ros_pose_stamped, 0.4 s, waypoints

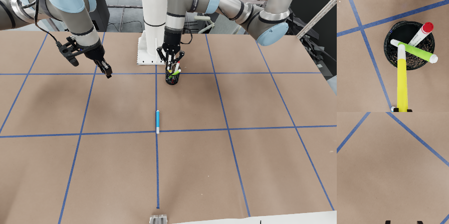R 361 -232 196, 0 -1 -100, -76 -64 1, 40. L 317 65 186, 34 -9 -93, 28 96 1, 15. Camera 802 9 703, -41 7 -91, 6 100 5
right_pose: {position: {x: 0.3615, y: -0.2316, z: 0.1961}, orientation: {x: 0.907, y: -0.422, z: 0.000, w: 0.003}}
right_gripper: {position: 0.0403}
left_pose: {position: {x: 0.3170, y: 0.0650, z: 0.1859}, orientation: {x: 0.137, y: 0.974, z: -0.022, w: 0.180}}
left_gripper: {position: 0.0150}

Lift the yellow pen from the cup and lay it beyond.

right_pose: {position: {x: 0.3614, y: -0.2314, z: 0.1963}, orientation: {x: 0.907, y: -0.422, z: 0.000, w: 0.003}}
right_gripper: {position: 0.0404}
left_pose: {position: {x: 0.3223, y: 0.0630, z: 0.2350}, orientation: {x: -0.102, y: 0.988, z: 0.013, w: 0.115}}
left_gripper: {position: 0.0001}
